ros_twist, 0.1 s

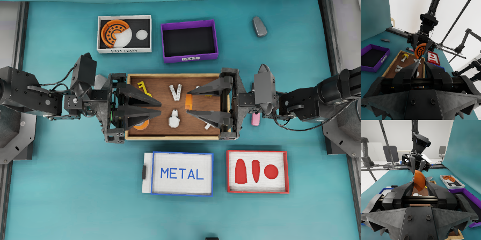R 18 -31 140, 6 100 0, 100 -6 -2, 36. L 7 52 142, 0 -99 -17, -94 -6 34, 17. Camera -128 -3 673, 20 0 -98, -2 -100 0

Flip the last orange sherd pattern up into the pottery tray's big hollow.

right_twist: {linear: {x: -0.011, y: 0.011, z: 0.003}, angular: {x: 0.12, y: -0.08, z: 0.02}}
right_gripper: {position: 0.000}
left_twist: {linear: {x: 0.000, y: 0.000, z: 0.000}, angular: {x: 0.00, y: 0.00, z: 0.00}}
left_gripper: {position: 0.018}
